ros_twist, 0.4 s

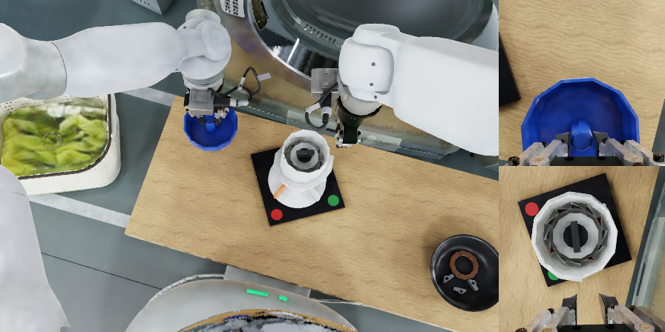R 495 -51 365, 1 0 -100, 97 23 1, 22. L 508 217 259, -1 1 -100, -22 97 1, 21. Camera 105 22 1264, 31 8 -95, 26 -97 0

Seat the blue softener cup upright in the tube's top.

right_twist: {linear: {x: -0.048, y: -0.133, z: 0.007}, angular: {x: 0.01, y: 0.00, z: 0.34}}
right_gripper: {position: 0.022}
left_twist: {linear: {x: -0.013, y: -0.075, z: 0.121}, angular: {x: -0.02, y: -0.01, z: -0.08}}
left_gripper: {position: 0.011}
